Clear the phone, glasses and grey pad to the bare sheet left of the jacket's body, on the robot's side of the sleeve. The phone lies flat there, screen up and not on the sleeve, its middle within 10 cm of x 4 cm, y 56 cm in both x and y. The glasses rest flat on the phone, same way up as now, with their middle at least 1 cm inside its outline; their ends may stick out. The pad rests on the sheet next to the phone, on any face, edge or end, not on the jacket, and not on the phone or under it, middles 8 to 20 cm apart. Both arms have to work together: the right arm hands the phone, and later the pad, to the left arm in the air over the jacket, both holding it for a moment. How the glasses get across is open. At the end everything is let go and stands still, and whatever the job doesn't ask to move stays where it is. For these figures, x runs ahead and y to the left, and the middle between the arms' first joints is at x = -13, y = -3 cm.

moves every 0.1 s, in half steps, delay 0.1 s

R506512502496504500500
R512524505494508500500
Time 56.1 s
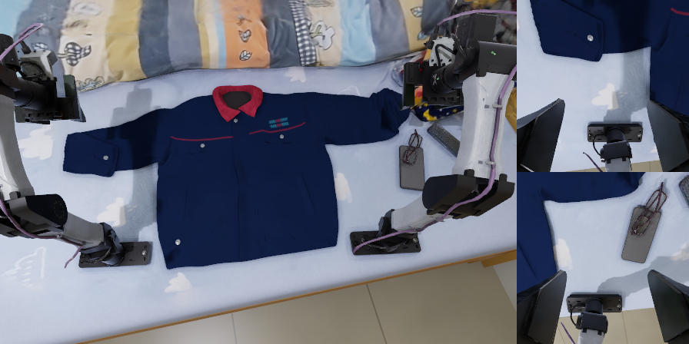C564 R604664383496586551600502505087 L379664374498587550600498508087

R530560509484518501500
R545590514476528501500
R565620521470542502500
R577636528466548502500
R581642530466552504500
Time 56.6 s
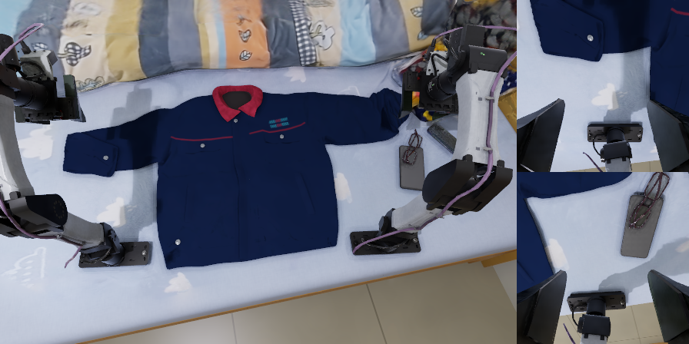C564 R610679384500592538600503492087 L379664374498587550600498508087

R581642530468554506500
R575638526472548507500
R567634521476544507500
R553618517482532503500
R543606512488524501500
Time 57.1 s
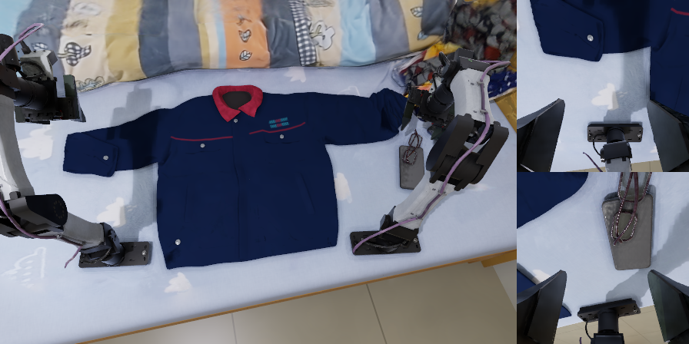C564 R624707389503599517593503464087 L379664374498587550600498508087

R528576505494514500500
R520554501496510500500
R512530499496508500500
R508520494496506500500
R505516488494506502500
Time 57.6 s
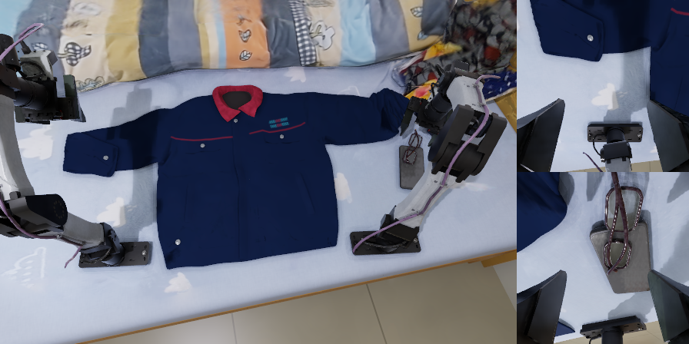C564 R629719392504599516591503459087 L379664374498587550600498508087

R501514484492506502500
R501512482490506503500
R499512480490506503500
R501512482492504502500
R499508486492504502500
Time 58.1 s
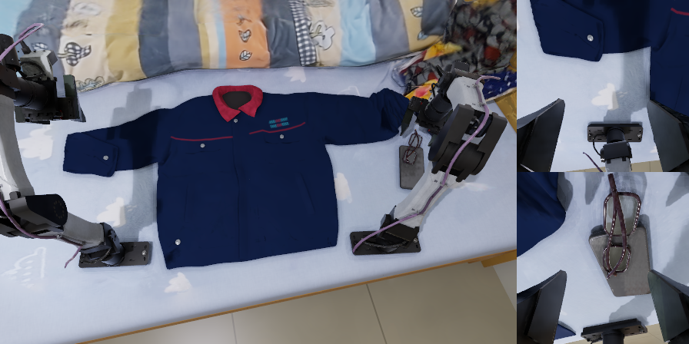C564 R629720392504599516590503457087 L379664374498587550600498508087

R497504490494502502500
R496502492
R496498494
R498496494
R498496496
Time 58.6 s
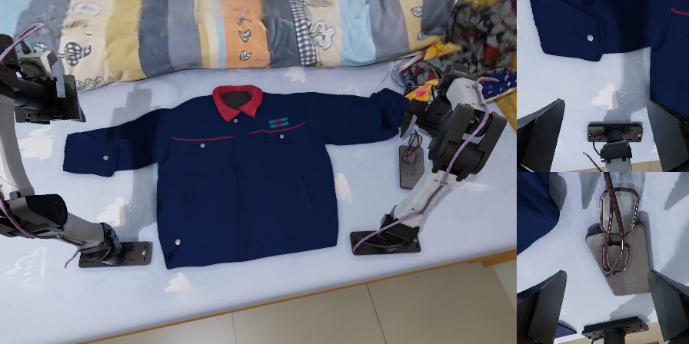C564 R629721391504599513590502456087 L379664374498587550600498508087

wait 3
R502498504
R502498504
R502498504
R502498504
R502498504
R502498504
R502498504
R502498504
hold
hold
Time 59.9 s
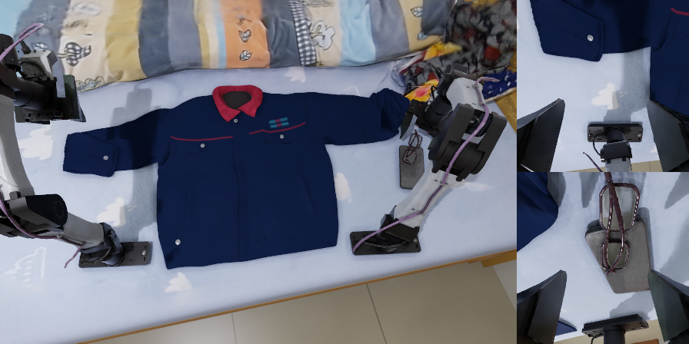C564 R629721390504599512590502456087 L379664374498587550600498508087

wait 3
R500504498500500500495
R500510494498500500495
R500512492
R501518490498500502494
R501522486496500502495
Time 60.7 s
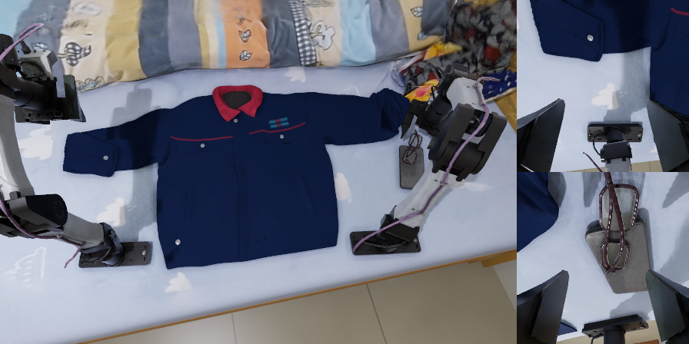C564 R629721390504599512590502456082 L379664374498587550600498508087

R499524486
R497528484496498502494
R499530486496498502494
R499528486
R501528488496498502495
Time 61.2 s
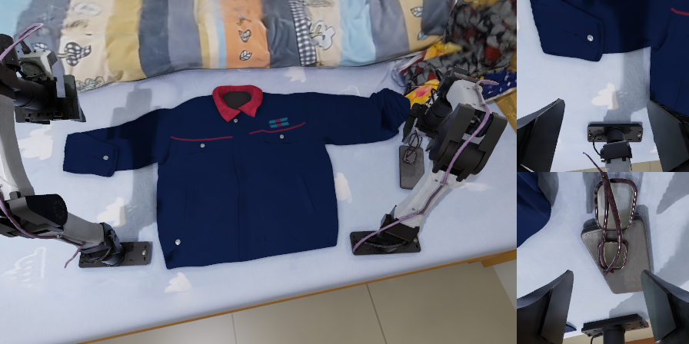C564 R629723388503599511589502455072 L379664374498587550600498508087

R499530486496498502495
R499528486
R499530484494498504494
R499530486494498502494
R499528486
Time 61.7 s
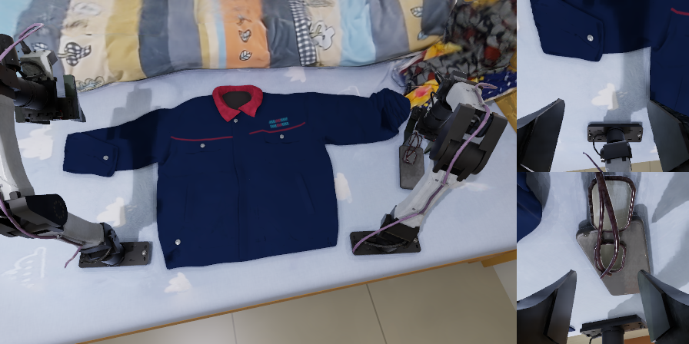C564 R630725387502600509589502455064 L379664374498587550600498508087

R497530486496498502495
R499528484496498502495
R499528484
R499530486494498504500
R497532490494498504500
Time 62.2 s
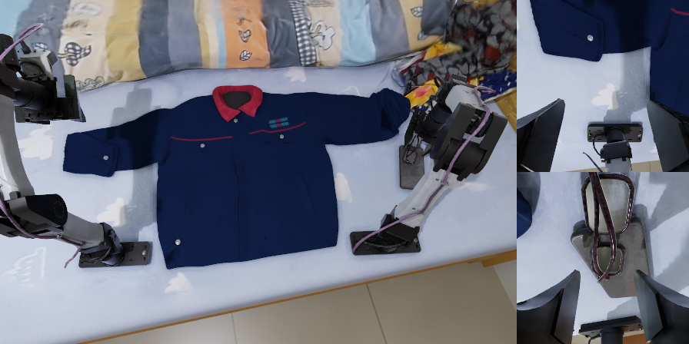C564 R630728385502600507589502455058 L379664374498587550600498508087

R496530492494498504500
R496528494
R498528494496498502500
R498528494
R496530492494498504500
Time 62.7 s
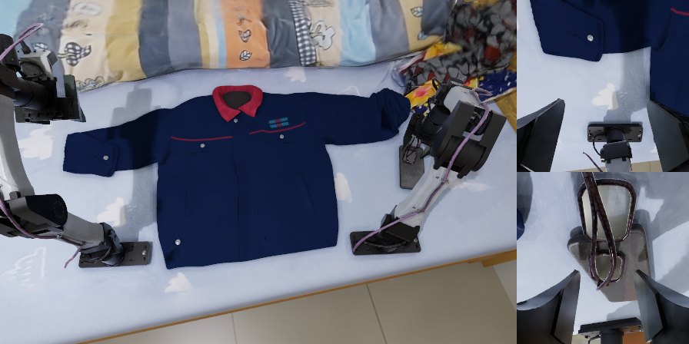C564 R630730385501600505589502455058 L379664374498587550600498508087

R496530492494498504500
R496528492494498504500
R496528494496498502500
R498528494496498502500
R500500500500500500500
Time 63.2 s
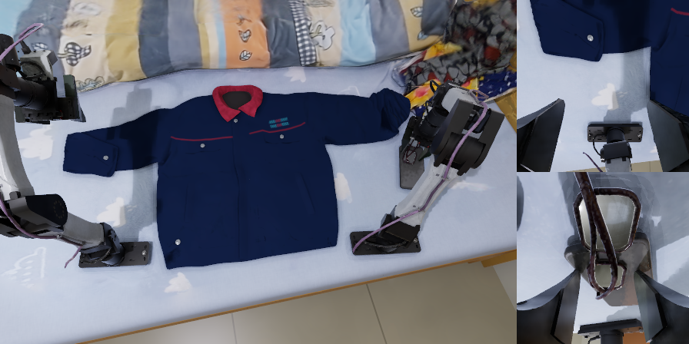C564 R630734385499600502589502455058 L379664374498587550600498508087

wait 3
R500500500500500500474
R500500500500500500474
R500500500500500500484
R500500500500500500493
R500500500500500500493
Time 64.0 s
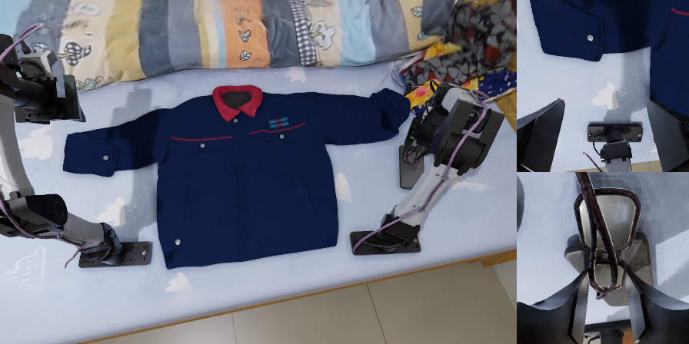C564 R630734385499600502589502455038 L379664374498587550600498508087

R500500500500500500493
R500490498
R500482498
R497476478500484500490
R494474458500468500490
R491478433498452500504
R488476419500442500500
R493486438502450500500
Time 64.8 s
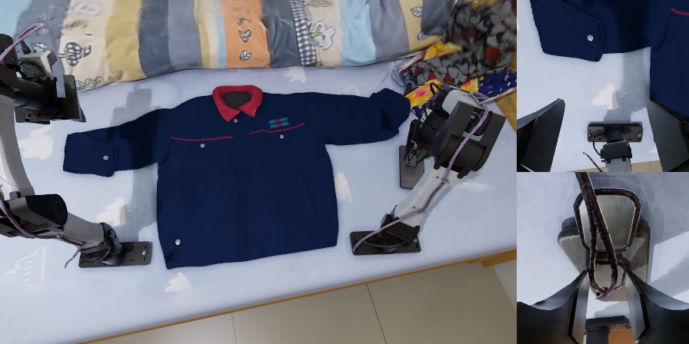C564 R629733379498600500594502467038 L379664374498587550600498508087

R498498460504462498500
R503508482506476498500
R502512492506486498490
R502502498508492496490
R502498500506494496504
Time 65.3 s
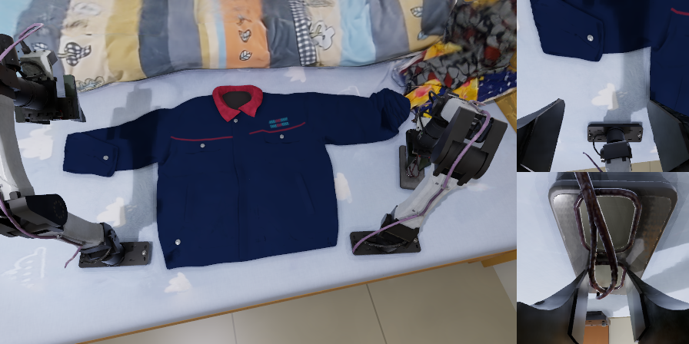C564 R628734373497600499599503485038 L379664374498587550600498508087

R500496498506496496523
R500496498506496498523
R498496498506498498516
R498496496
R498498496
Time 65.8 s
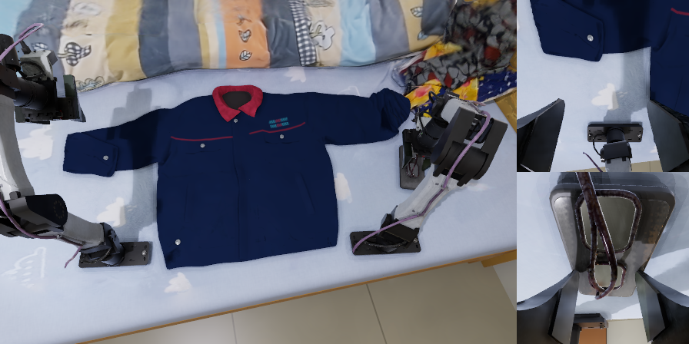C564 R629734373497600501599503486060 L379664374498587550600498508087

hold
R500494504500500500513
R501490510500500500513
R505488526502500498522
R508486542504500498515
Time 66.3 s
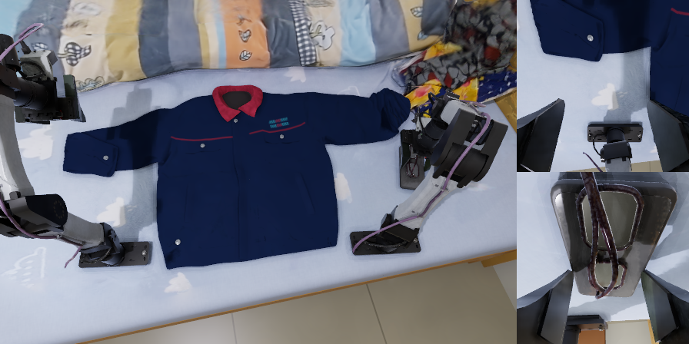C564 R629733373498600502599502487075 L379664374498587550600498508087

R508490546504500498509
R502502538502500500500
R495512520
R491514512494502502500
R493510514
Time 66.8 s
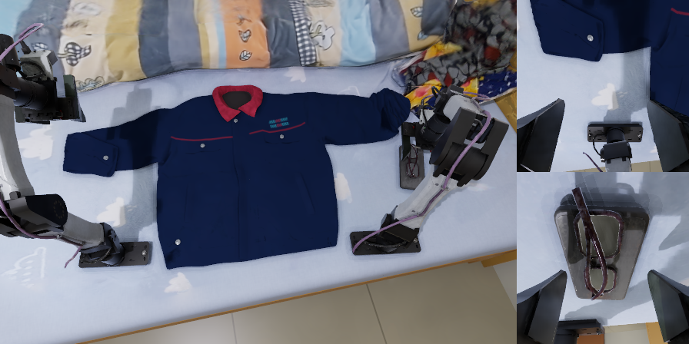C564 R631731378500600507599500487087 L379664374498587550600498508087

R493508514
R495508512
R495510512
R496508506
R496504502
